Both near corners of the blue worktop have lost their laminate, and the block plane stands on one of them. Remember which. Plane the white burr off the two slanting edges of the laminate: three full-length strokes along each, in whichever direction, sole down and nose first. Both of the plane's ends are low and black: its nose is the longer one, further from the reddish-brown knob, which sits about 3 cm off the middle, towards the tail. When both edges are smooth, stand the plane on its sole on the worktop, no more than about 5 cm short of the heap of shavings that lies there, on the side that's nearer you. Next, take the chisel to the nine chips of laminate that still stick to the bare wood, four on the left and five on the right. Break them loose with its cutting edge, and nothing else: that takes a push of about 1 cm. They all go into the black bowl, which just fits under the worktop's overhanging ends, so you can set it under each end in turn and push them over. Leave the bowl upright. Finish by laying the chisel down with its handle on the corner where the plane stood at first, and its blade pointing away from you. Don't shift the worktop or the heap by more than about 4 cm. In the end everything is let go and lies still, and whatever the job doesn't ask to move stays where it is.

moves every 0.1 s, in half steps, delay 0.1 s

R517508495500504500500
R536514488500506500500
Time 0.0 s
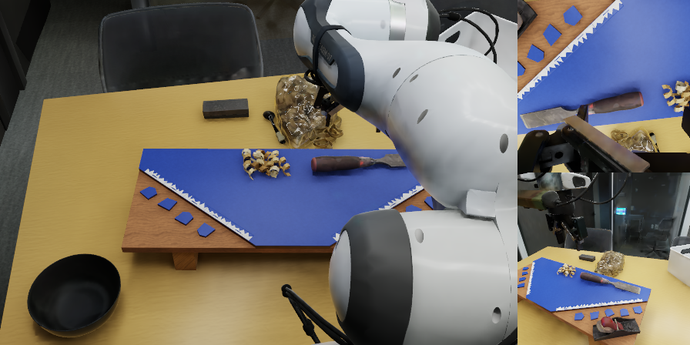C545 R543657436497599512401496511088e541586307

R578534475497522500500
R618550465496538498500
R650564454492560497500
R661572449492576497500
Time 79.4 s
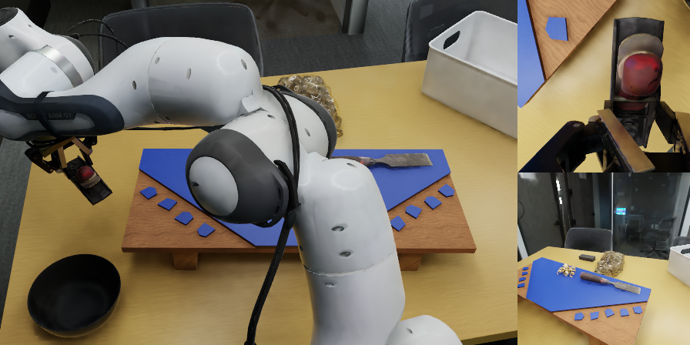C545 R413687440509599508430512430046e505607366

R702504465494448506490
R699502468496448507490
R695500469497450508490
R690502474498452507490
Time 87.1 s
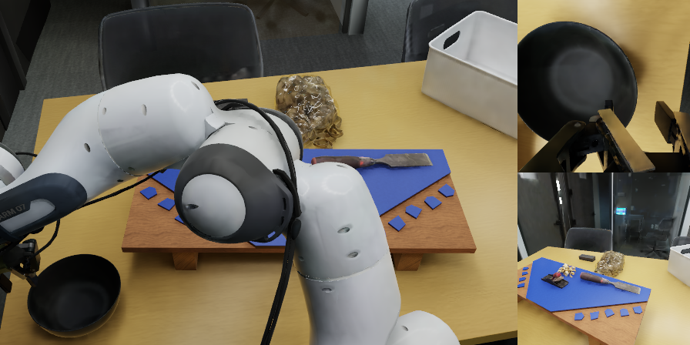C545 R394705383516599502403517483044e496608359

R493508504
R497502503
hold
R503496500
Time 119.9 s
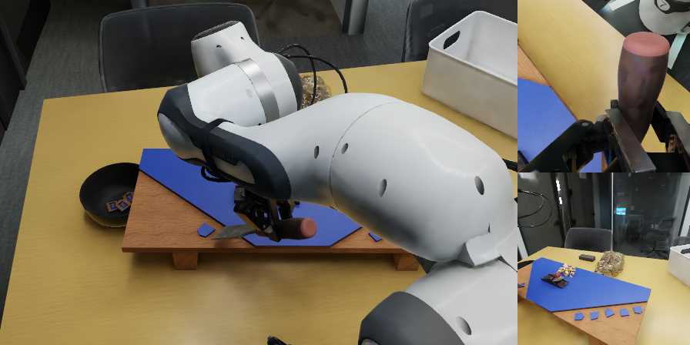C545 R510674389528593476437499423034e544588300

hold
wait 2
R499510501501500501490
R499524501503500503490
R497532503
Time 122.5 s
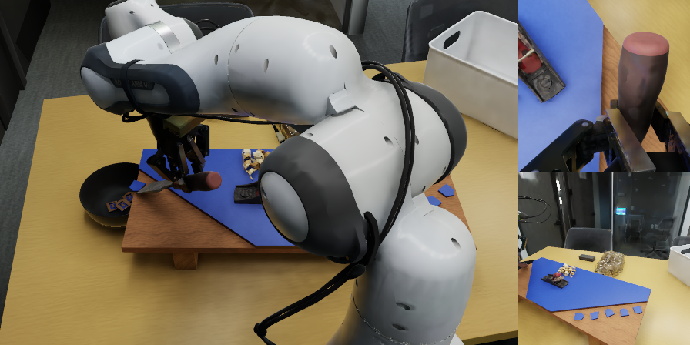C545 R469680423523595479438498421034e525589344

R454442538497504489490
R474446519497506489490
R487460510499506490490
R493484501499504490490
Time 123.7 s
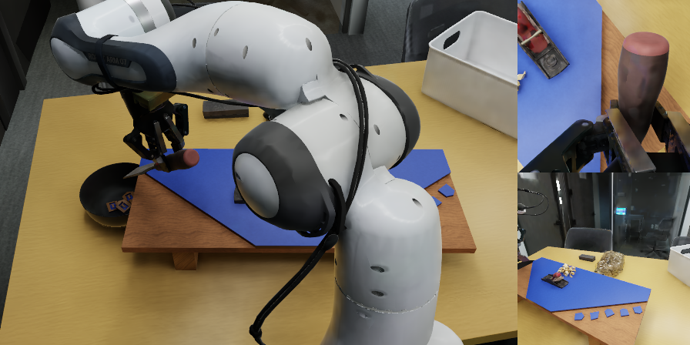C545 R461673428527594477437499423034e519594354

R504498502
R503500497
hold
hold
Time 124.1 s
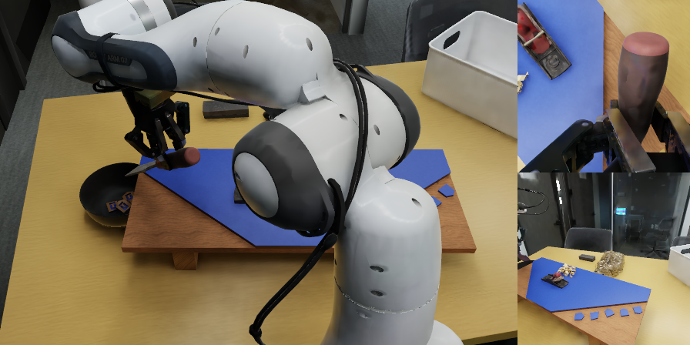C545 R461673429527594477436500423034e519594354

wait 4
R503504489503502503490
R503506480506504506490
R504522472515514516490
R501538466525524526490
R501552466533532535490
R506558469539538541490
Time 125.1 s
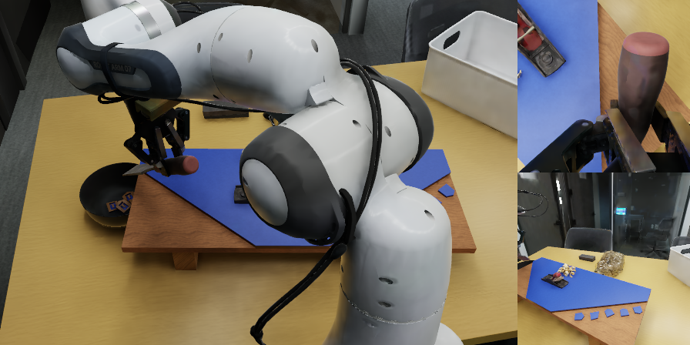C545 R460676427521596482433501426034e522592348

R512562475544542541490
R515562478547544541490
R516568479550544538490
R516574479550544535490
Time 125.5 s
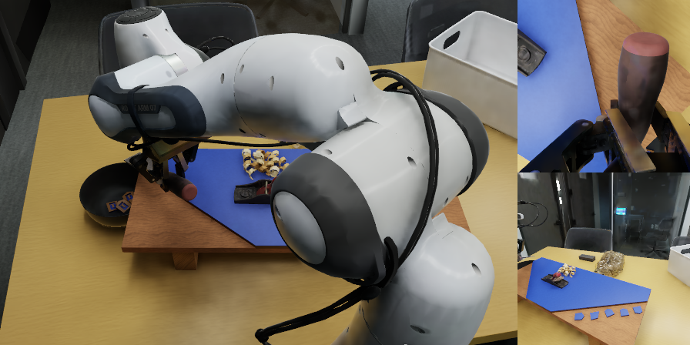C545 R459685426501600501420501439034e529587335

R516582482542536529490
R515586483532528522490
R513576490522518515490
R510562499515512507490
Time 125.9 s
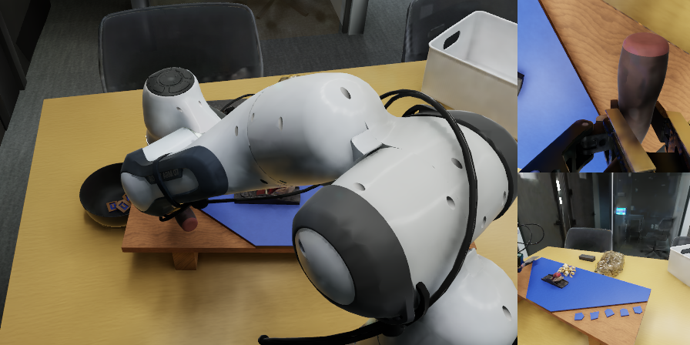C545 R460698424489597520412500453034e532585326

R504540507510508504490
R498528513507506504490
R494516514507504504490
R494508514506502503490
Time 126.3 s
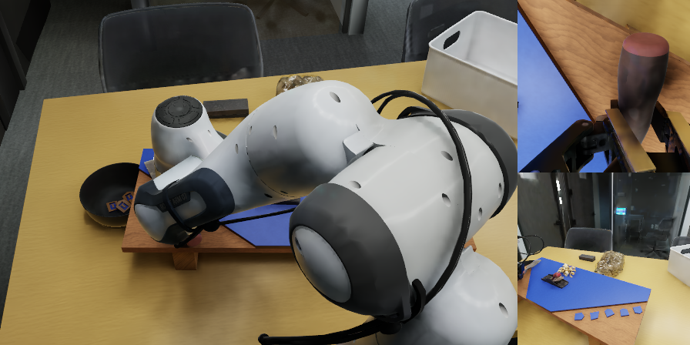C545 R462705422489597523410500456034e532585327

R494504511506502503490
R494502511506502503490
R494502511506502503490
R494502511504502504490
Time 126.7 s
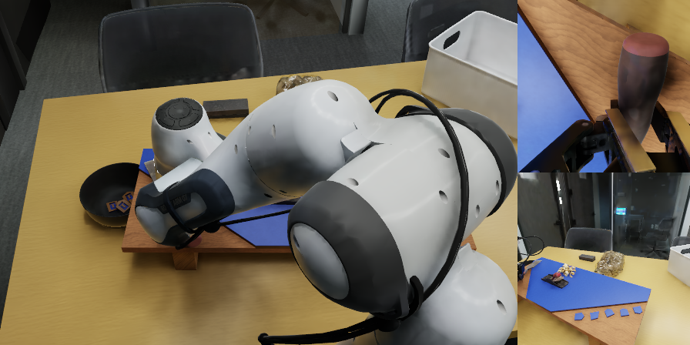C545 R462706423489596524410500456034e531586327

R496502510
R497502506
hold
hold
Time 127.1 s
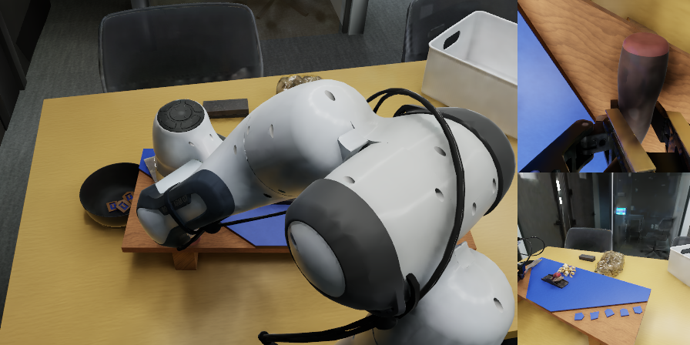C545 R461706424488596526410500456034e531586328

hold
hold
hold
R500498500500500500529
R500498500500500500529
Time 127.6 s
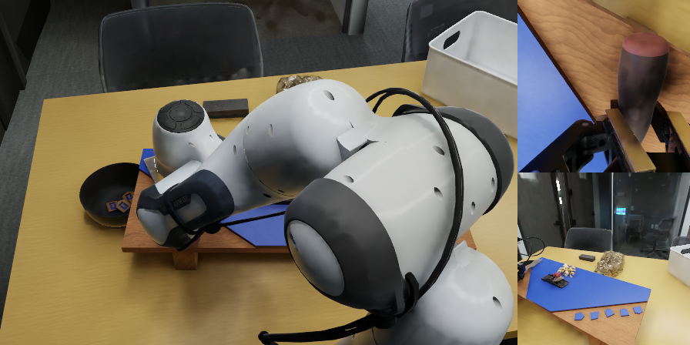C545 R461706424487596526410500457034e531586328

R500498500500500500529
R503500497499502499522
R503486497499502499513
R503470497
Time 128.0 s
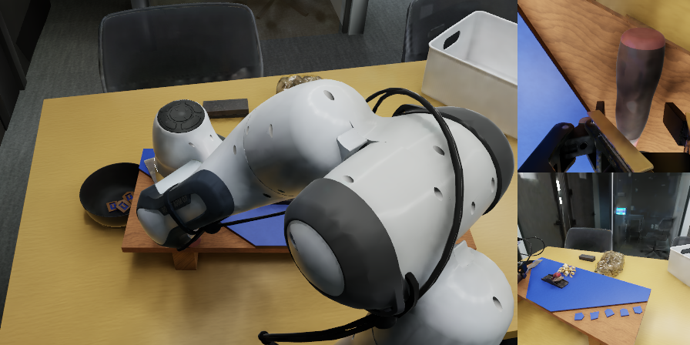C545 R461706424487596526410499457062e531586328

R483436500497492494500
R466408499495484491500
R415412504488460481480
R374432507484440474480
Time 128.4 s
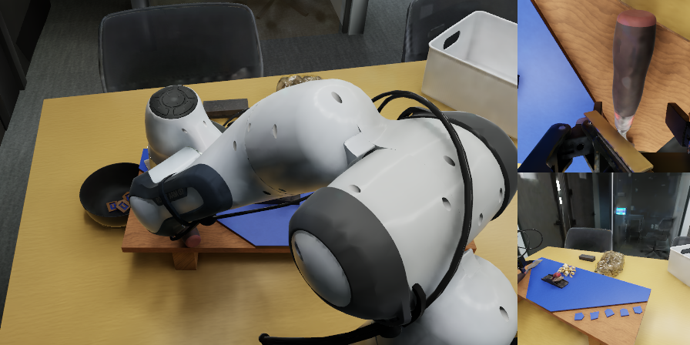C545 R458697426488596527411502454062e531586327

R334484514481418463483
R310534529481406457493
R311584545484410457500
R320614555487418460500
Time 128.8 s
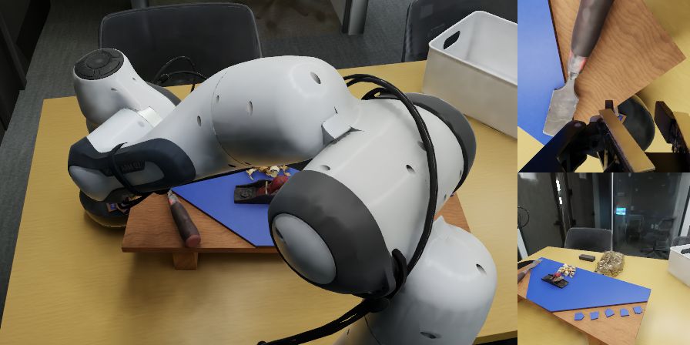C545 R437689425495598520435513425044e525588336

R363614553489442469500
R401600547492460477500
R444564534493478484500
R474532525496486487500
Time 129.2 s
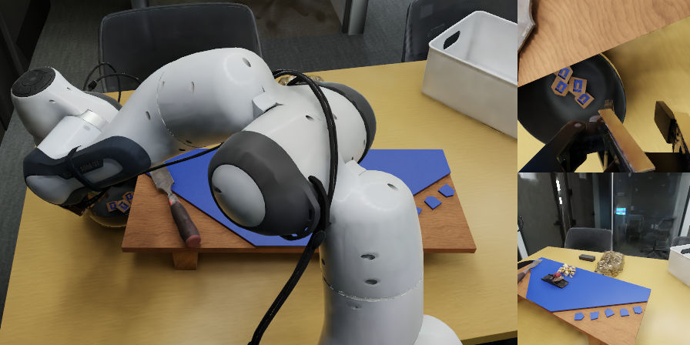C545 R416705431503599516461516409044e510599357

R491510514499490490500
R498500507500492492500
R503502503500492492500
R504506502499492490500
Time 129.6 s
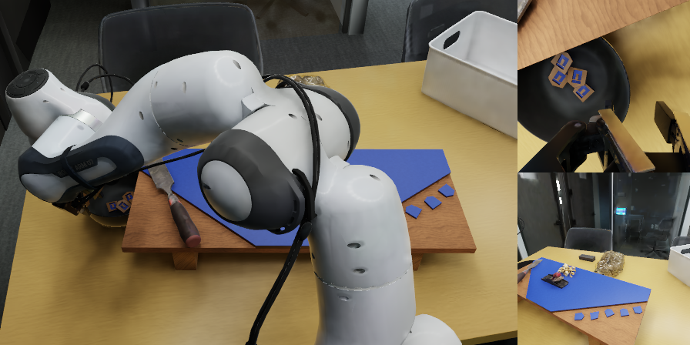C545 R414706432503599516463516409044e507602360

R501508501499494493500
R500508503
R500508506
R501506504
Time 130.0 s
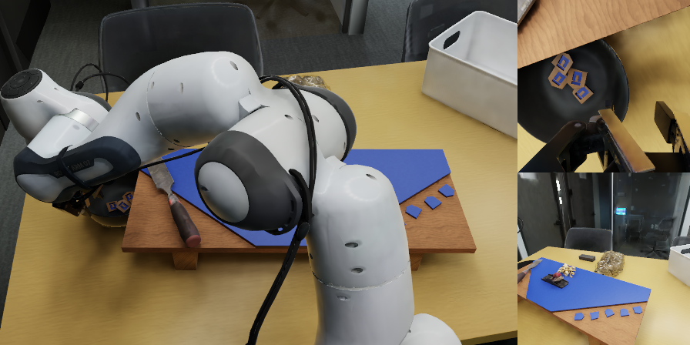C545 R414706432506599516466517407044e506602361

hold
hold
hold
hold
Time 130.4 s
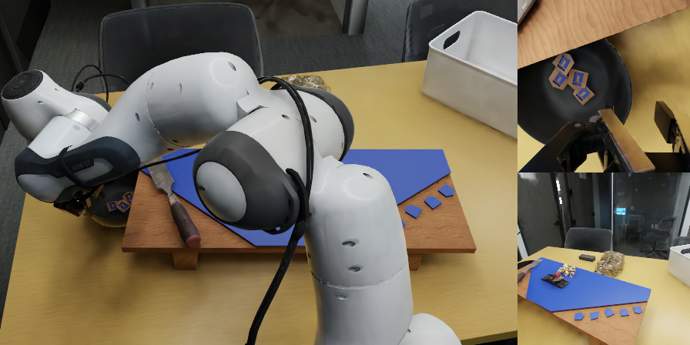C545 R414707433506599516466517407044e506603361

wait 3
R503506500
R501516501
R503538506
R503560509
R501572510
R498576510
R496560507
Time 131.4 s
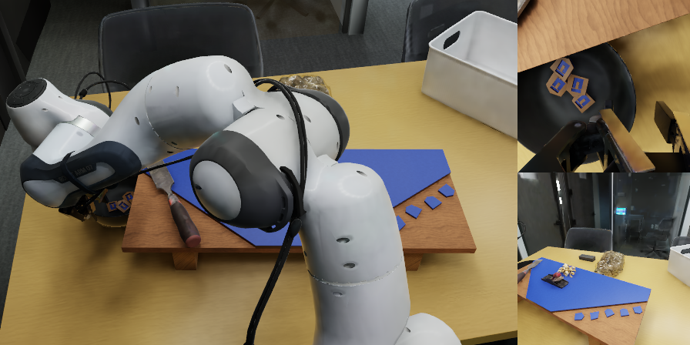C545 R416713434508599515467517407044e505605363

R496544504501504504500
R493528501503504506500
R493518501503504506500
R492510500503504506460
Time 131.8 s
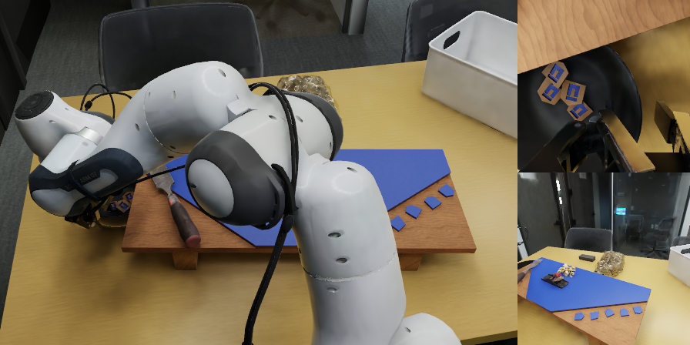C545 R416720435508599514468516407044e503608366

R493504498504504504460
R493502498504504504460
R493502498503504506469
R494502500503504506478
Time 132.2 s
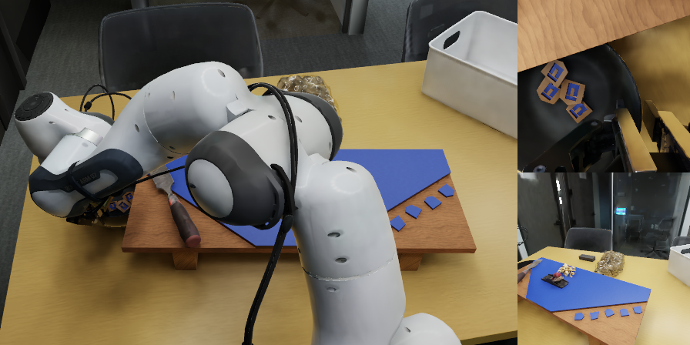C545 R416720435508599514468516407017e503608366

R494502500503504506488
R489502500503506506500
R483502500503506506500
R466502499503504506500
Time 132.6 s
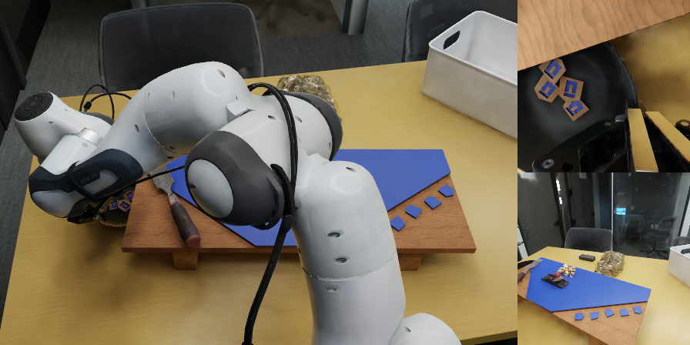C545 R415720435508599515468516407004e503608366

R452502499
R436504500
R428504502
R429494507
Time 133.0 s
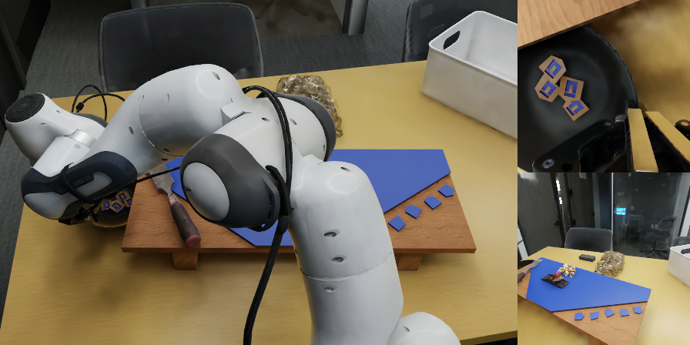C545 R410719434506599515467517407004e501609366

R432484510
R445456511
R457432513
R473426512
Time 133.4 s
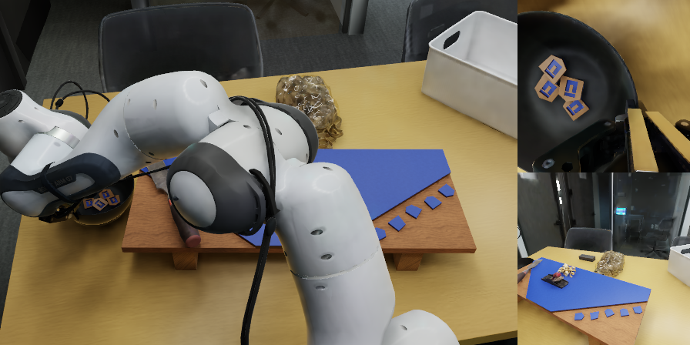C545 R401716434505599516467517407004e497613367

R486428508
R494452503
R500472497
R502486493
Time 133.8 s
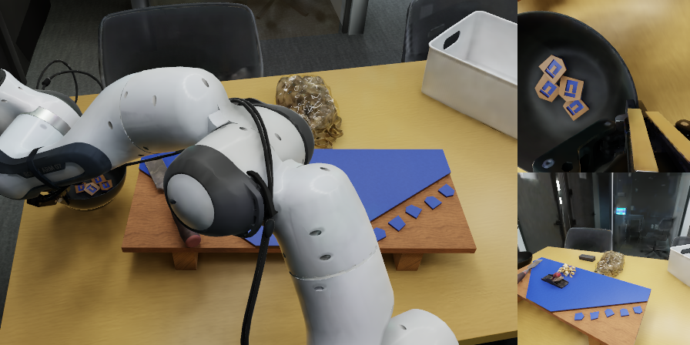C545 R399707436506598518466519408004e496613366

R502492490
R502492490
R502492490
R500492492
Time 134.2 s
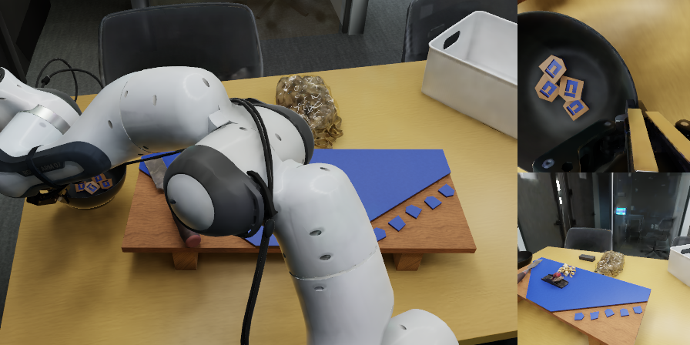C545 R399707436506598518466519408004e496613366

R500494494
R502496496
hold
hold
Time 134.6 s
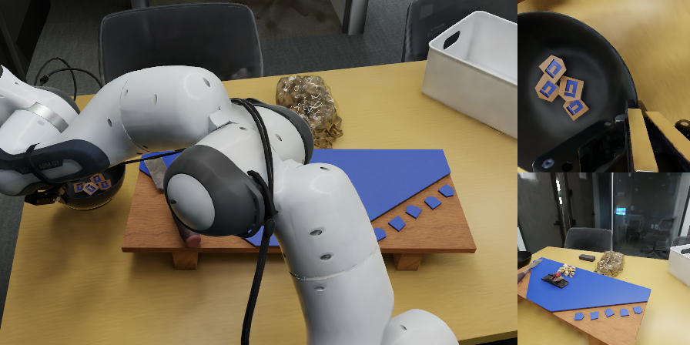C545 R398706435506599516466517408004e496613366

hold
R513482502
R523464503500498500497
R556430507
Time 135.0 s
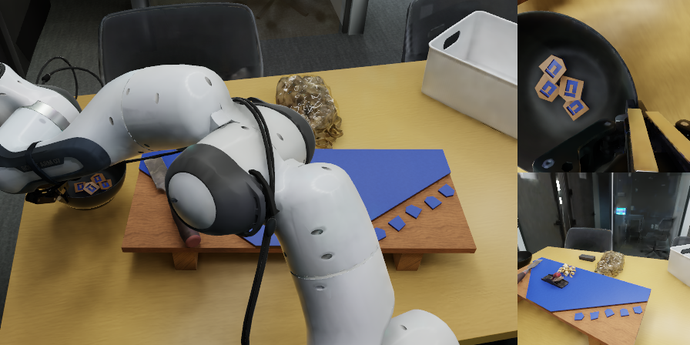C545 R399705436506599515466516407004e497612366

R589402509501496499497
R631394507
R661396504501494499497
R685414497503494497497
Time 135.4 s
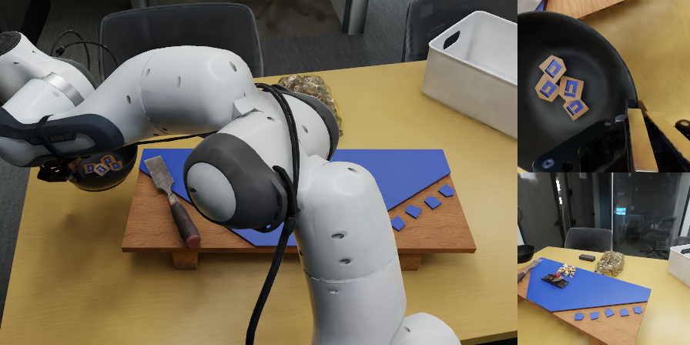C545 R409692439505599515467515407004e504605363

R700432492503492497497
R705450489503492497497
R704462488506492500497
R702472492507492502497
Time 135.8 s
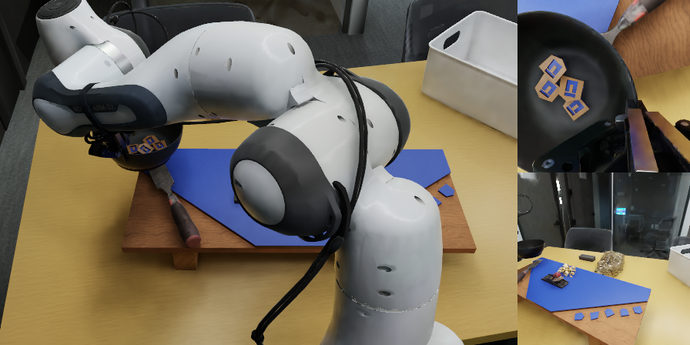C545 R440679441506599513472514405004e520592349

R704478494508492503497
R702482492508492503497
R701484494508492503497
R698486494508492503497
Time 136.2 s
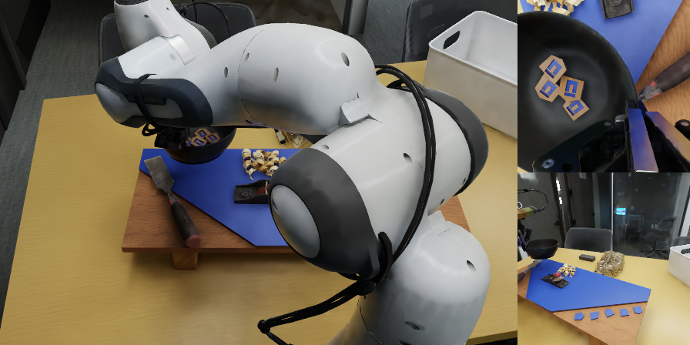C545 R466675441506599513475514404004e529587335

R695490493507492504497
R693492493508492506497
R690494493508490506497
R688498495510490504497
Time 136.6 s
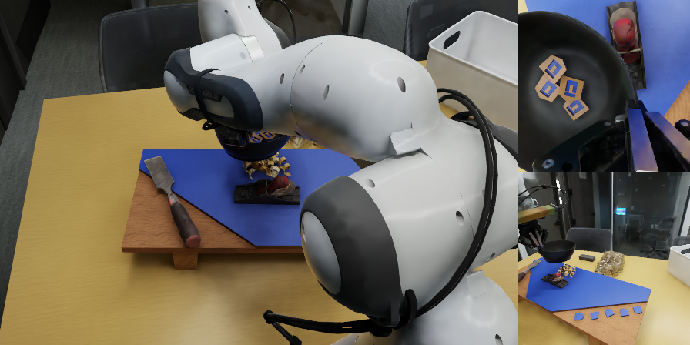C545 R497673440506599512479513403004e536585322

R685500495510490504497
R685502495510490504497
R685504497508490503497
R687506499510490502497
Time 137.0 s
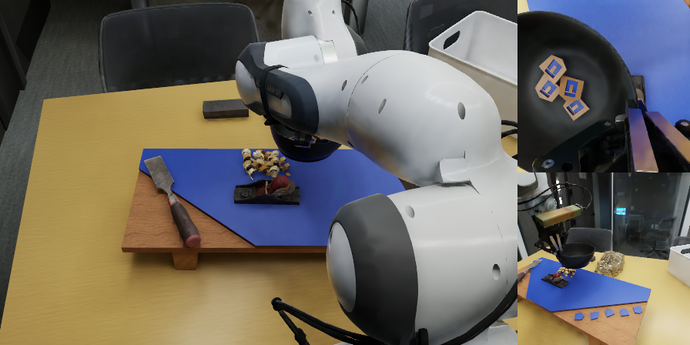C545 R526672439503599513484513402004e541585314

R688508500508490500497
R690512502509490497497
R692516502509490497497
R692520502509490495497
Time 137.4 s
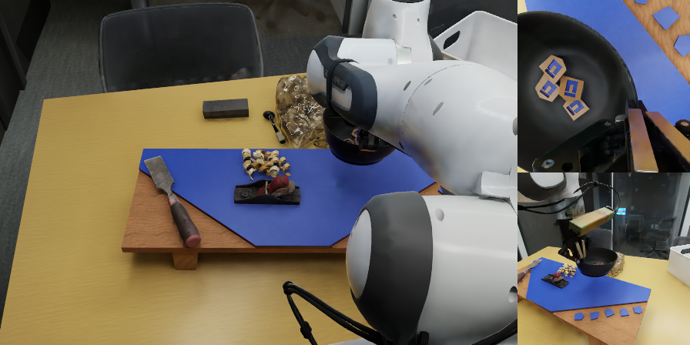C545 R554673437500599513488513402004e545586310

R695524502507492493497
R697530503506492492497
R699534509504492493497
R702542512503492492497
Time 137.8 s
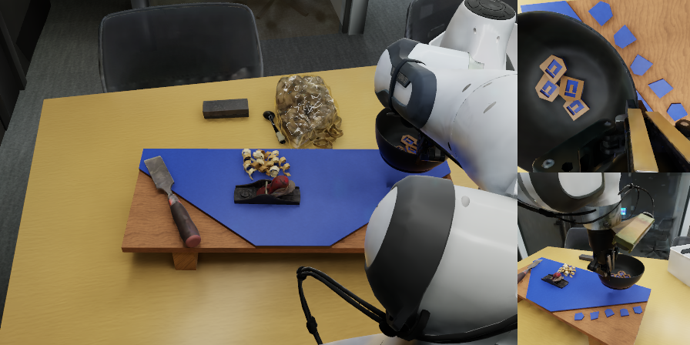C545 R582676433498599516492515402004e548586311

R703550513503494492497
R696564515502494493497
R695578513502494493497
R681602513500496492497
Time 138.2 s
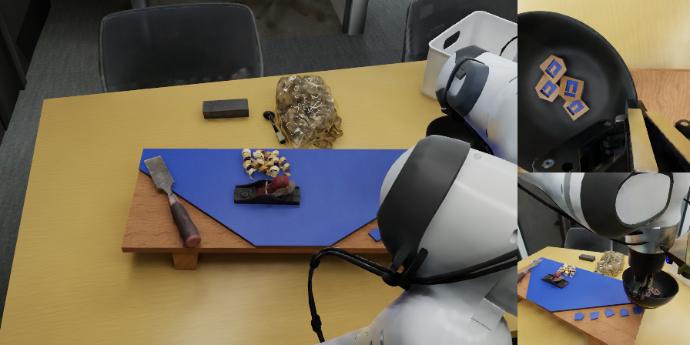C545 R608683431497598517496517402004e551586320

R672622510499496490497
R638638509497498489497
R612648507496498487497
R575630509496498487497
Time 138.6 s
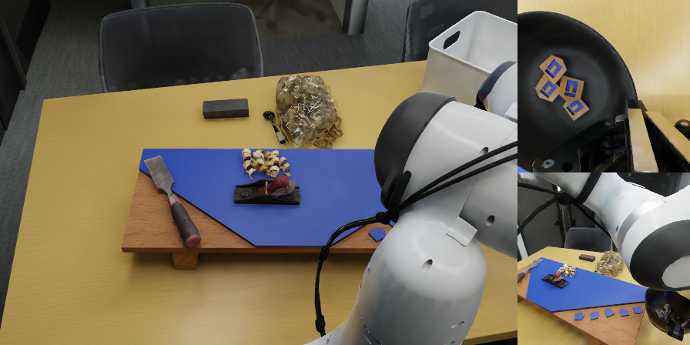C545 R628699429495598519498519402004e553588338

R548608510495500489497
R524578513497500489497
R511554514499502490497
R498534513500502492497
